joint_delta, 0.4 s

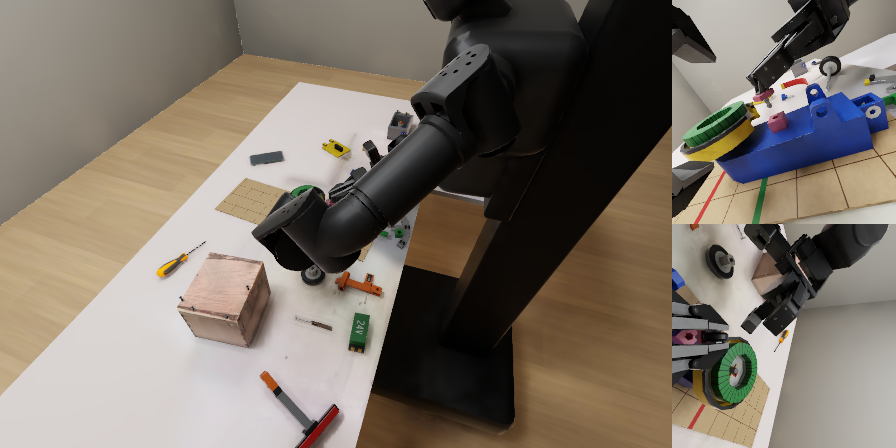R joints 7 -39 54 -104 -19 -10 -17, 304 -17 131, 75 60 -27, 61 -79 -2, 15. L joints -57 46 -98 -85 -78 -19 28, 366 38 127, 7 -91 -41, 42 40 -82, 99. Camera 57 743 851, 21 -65 -73, -95 -31 0

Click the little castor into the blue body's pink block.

R492514505534514480510485 L500500500500500500500501
